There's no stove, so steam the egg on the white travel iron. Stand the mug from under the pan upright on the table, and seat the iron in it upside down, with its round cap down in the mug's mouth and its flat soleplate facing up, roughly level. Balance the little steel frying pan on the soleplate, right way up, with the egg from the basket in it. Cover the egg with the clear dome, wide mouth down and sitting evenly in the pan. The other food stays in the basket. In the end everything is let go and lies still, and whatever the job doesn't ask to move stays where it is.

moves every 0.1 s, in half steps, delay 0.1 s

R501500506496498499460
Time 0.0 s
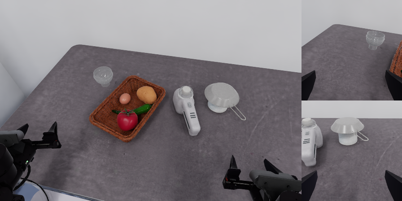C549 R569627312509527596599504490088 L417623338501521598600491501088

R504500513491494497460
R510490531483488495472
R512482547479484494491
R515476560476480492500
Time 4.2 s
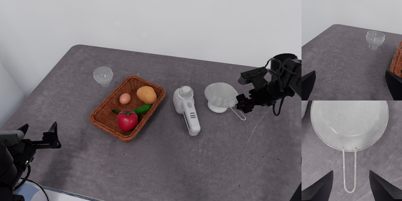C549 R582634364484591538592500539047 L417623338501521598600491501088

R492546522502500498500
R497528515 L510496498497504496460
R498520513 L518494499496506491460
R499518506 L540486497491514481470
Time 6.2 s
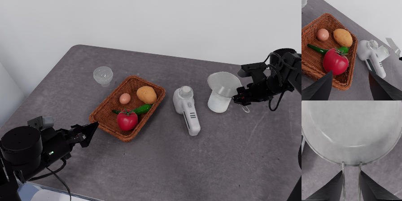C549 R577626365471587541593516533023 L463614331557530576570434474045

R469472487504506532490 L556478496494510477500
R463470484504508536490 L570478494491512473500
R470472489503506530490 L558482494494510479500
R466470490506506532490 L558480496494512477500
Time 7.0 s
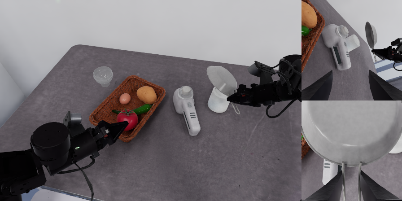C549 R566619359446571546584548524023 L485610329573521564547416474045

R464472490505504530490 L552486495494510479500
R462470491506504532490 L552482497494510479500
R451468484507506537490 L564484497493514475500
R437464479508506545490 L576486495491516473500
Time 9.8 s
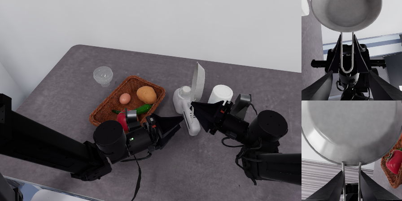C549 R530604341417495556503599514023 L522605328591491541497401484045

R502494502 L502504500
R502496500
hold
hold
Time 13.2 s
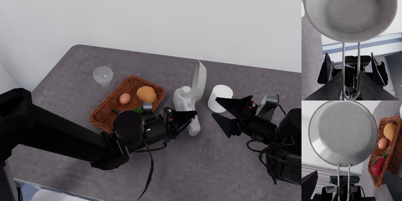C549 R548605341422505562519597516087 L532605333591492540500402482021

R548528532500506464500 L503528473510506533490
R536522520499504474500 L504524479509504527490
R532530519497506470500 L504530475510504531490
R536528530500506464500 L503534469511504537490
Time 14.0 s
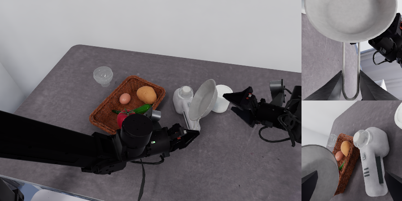C549 R563614354438539568561578510087 L532614321590526535538413468021

R524526532499504458500 L499542460516504546490
R522526531499504458500 L497542460514502546490
R520524531497504460500 L497544458514502546490
R520522533497504462500 L495544458516502544490
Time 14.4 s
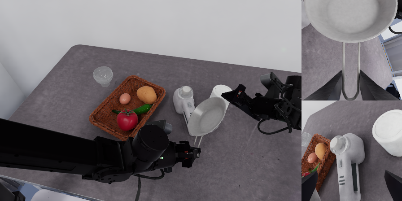C549 R567619360453555569580560507087 L533621312581547535558430459021

R518522531497502462500 L495550460516502546490
R517522529497502462500 L493552463516502546490
R517520527498502464500 L493552463516502546490
R515518528500502464500 L492552465516502546490
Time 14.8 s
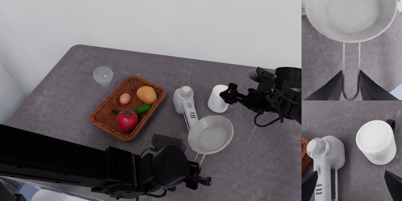C549 R570622366469566568592539505087 L533630303568564537572452451021

R513516528500502465500 L490554467516502546490
R513516528498502466500 L488556470516502546490
R513514528499502470500 L489556472518502546490
R513514526499502472500 L488556476518502546490
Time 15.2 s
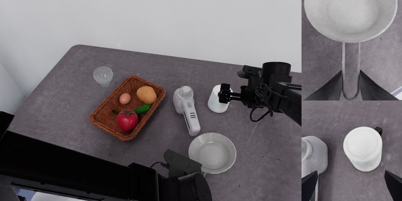C549 R571625371484572568598518504087 L533640296551576540580477444021

R509508517499500482500 L486536490514500532490
R507504515501500486500 L486532499512498524490
R504504513501500486500 L492530501511496518490
R504506513500500488500 L492534499511498518490
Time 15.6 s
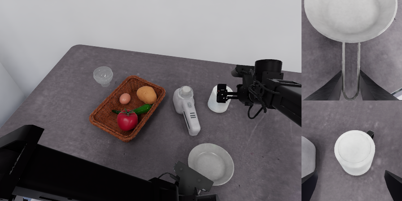C549 R573627373493574567600506503087 L532648293538581544581494442021

R504502511501500492500 L490530500508498513490
R504500509501502494500 L493522505507496507490
R501502506 L495516509507496503490
R499500506 L495516509505496503490
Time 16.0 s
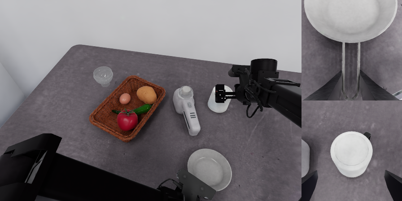C549 R573628374496574567600502503087 L532651292535582545581497441021

R501500506502500498500 L495516507505496503490
R501500508 L493518507505496503490
R502502510501500496500 L493518507505496503490
R499500508 L493514507505496503490
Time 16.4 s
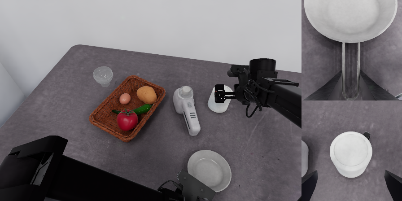C549 R573628375498574567600500503087 L532654292535582545581497441021

R499500506 L491510508505496503490
R499498506 L491508508505496503490
R501498506 L491508506505498503490
R501498506 L491508506505498505490
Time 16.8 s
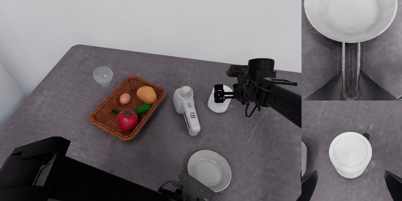C549 R573628375498574567600500503087 L532654292536582545581497441021

R499500504 L489508506503498506490
L491506504503498506490
L494504501
L494504501
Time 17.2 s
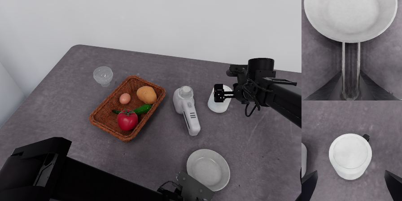C549 R573628375498574567600500503087 L531655293534581547582499442021

L496504499
L498504498
L498502500
L498502498
hold
R500516514 L498502500498500500526
R499532531 L500502500498500500526
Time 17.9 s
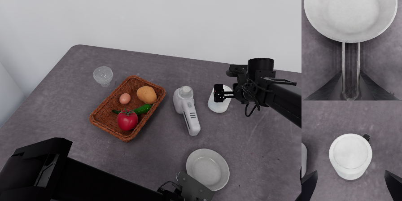C549 R573630377498574568600500503087 L531655293533582547582500442034

R498550543 L500502500500500500521
R499554549 L504496499
R499544543 L506494499
R502532532 L501486494499500496540
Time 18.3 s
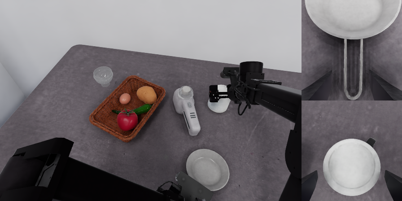C549 R573639385498574567600500504087 L531656293533582547582501442046

R503522526 L494476489500500498540
R502514514 L486456480499498496528
R501506504 L477442476499498494509
L478438492497494484500
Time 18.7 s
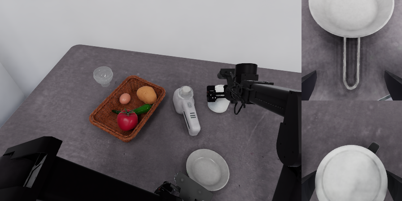C549 R573642388498574567600500504087 L529649289535582546582497442087

L484442511493490475500
R502500500500500498460 L490448532490488465500
R502502500500500498460 L497450539488488457500
R502502500500500500460 L502450544488488455500
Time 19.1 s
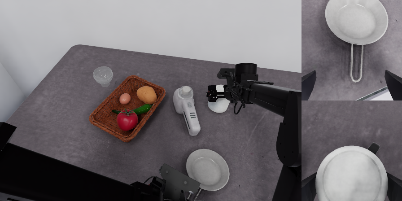C549 R573642388498574567600500503079 L525639294547576545583479449087

R502500500500502500460 L504450546486490456500
R502500500500500500460 L505450552486490456500
L506452554488490457500
R502486500 L506454556488490457500
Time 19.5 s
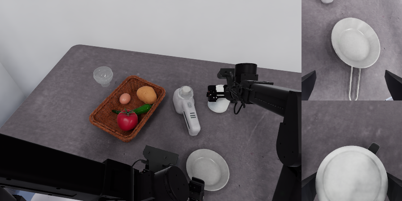C549 R573642388498574568600500503079 L524632304562566543579454458087

R500472502502500500490 L506454556488492457500
R500444500 L506454558489492459500
R500416502504500501490 L508454557489492461500
R499426508509500503490 L508468535493496473500
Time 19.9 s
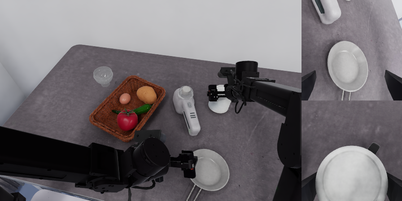C549 R573634387498575566600500503079 L524625316573552544567432470087

R495436505508500513490 L508470535495496472500
R491444495504500522490 L506468546492496469500
R486440488506500533490 L507460560492492465500
R482436489511502541490 L508462557491494463500
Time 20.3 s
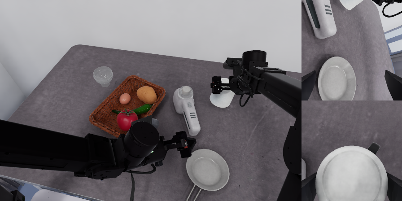C549 R572628386492574566600510501079 L524621325578543546557421476087

R477446486510502547490 L511464551492494465500
R474456482506500548490 L511466553492494465500
R472458481508500547490 L513466549492494467500
R472456479510500547490 L513462550494494467500
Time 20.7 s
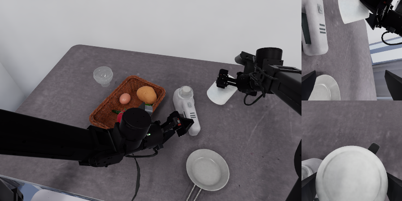C549 R569622381472567569592540498079 L526617336583529548540409486087

R470454479511500549490 L514462546494496467500
R470454481511500549490 L516464544494496467500
R470454479511498549490 L516466542494496468500
R469456477512498547490 L515466540495496470500
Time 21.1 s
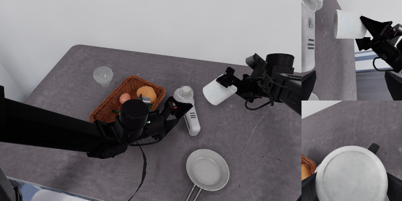C549 R566618377459558571579562496079 L528614344584518551525404491087

R469456477512498547490 L515468536497496472500
R469456477512498547490 L516470532497496474500
R471456477513498549490 L515472528496496476500
R473456474512498547490 L513474526496496478500
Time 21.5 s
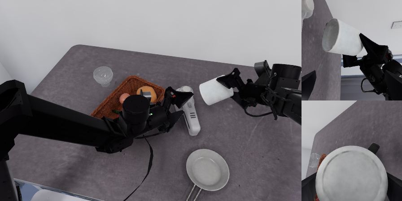C549 R562615372447542573558581495079 L530610351584507554511401496087

R473456474512498547490 L510478521499498482500
R473456476512498545490 L507482517500498486500
R481460485512496530490 L504484509501500492500
R485462486511496527490 L503486508503500493500
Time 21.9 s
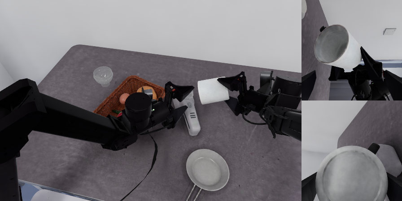C549 R558612368440525576533594496079 L532609354583502555503400499087

R485466484511496527490 L503488506503500493500
R485468482511496528490 L503488506503500493500
R485468484511496527490 L503486504
R487470486511498527490 L503488506
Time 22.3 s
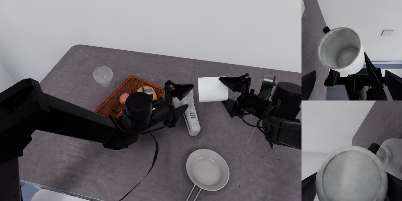C549 R557610366438514577519598498079 L532608355583501556501400499087

R487472486509498527490 L503490506501500496500
R488472488508498523490 L503490504
R490474488509498517490 L503488504
R492478491510498508490 L503490504
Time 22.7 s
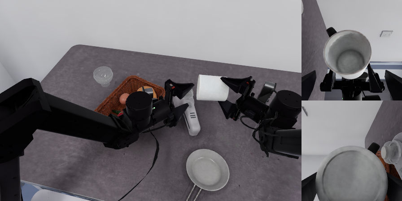C549 R556608364437503578503600499079 L532608355583500556500400500087

R495482495507498503490 L502492502
R495484497506498499490 L502494500
R495488497506498499490 L502492500
R495488497506498499490 L502494500
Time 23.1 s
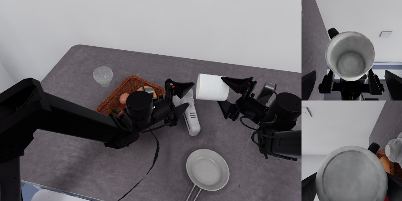C549 R555608364437501578501600500079 L532607356583499556500400500087

R495486497506498499490 L502494500
R497490496
R497494496
R500496498
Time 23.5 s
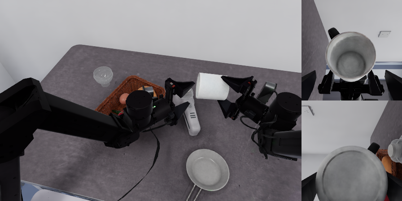C549 R555606363436500577502600502079 L532607356583499556499400499087

hold
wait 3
L514500512502500498500
L527500524504500497500
L542500533
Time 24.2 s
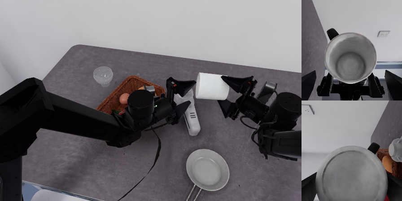C549 R555606363436500577502600502079 L536606359583496556498400497087

L554500541502502500500
L542504529
L526506518
L521502515
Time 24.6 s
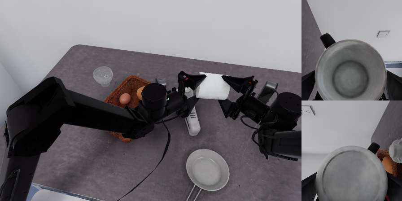C549 R555606363436499577502600502079 L543605364583495555497400496087

L514506510
L507508503
L502506502
L500506500
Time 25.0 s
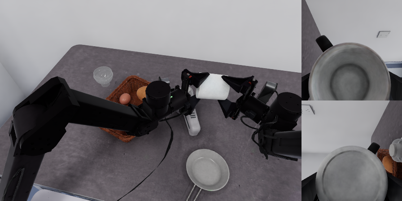C549 R555606363436499577502600502079 L545605365583495555497400496087

L500508500498500502460
L500508500498500502460
L500504500500500500460
L500504500500500500460
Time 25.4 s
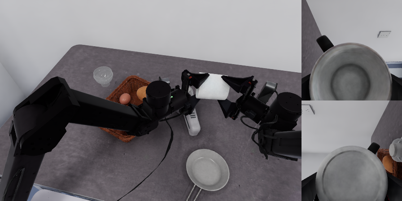C549 R555606363436499577502600502079 L545606365583496555497400497082

L500502500500500500460
R500502500500500500514
R500502500500500500510
R500500500500500500509
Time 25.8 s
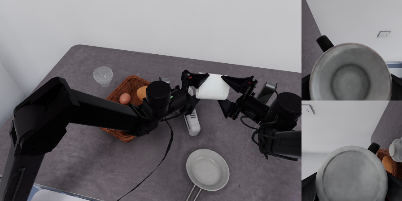C549 R555606363436499577502600502086 L545607365583497555498400497082

hold
L500494498
L500496500
L500496500
R508502488 L500496500
R519504478 L500496500
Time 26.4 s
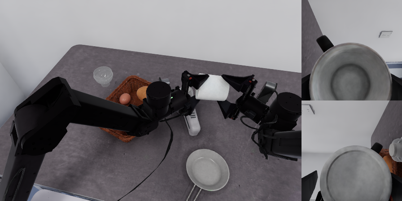C549 R555606363436499577502600502088 L545607365584497555498400497082

R535504459500500498500 L498496500
R545504445497498496500 L495496507
R533506456 L497494507
R516514465498494488500 L494494503501496504490
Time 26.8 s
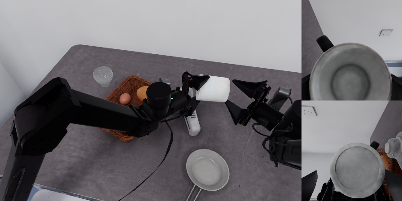C549 R563605355437499578504600504088 L545608365583498555499400498082

R510524466494492479500 L495490493503498508490
R505526473494490467500 L489494482504500522490
R495532485493488461500 L483496475506500532490
R486532490495488458482 L476502470505498538490
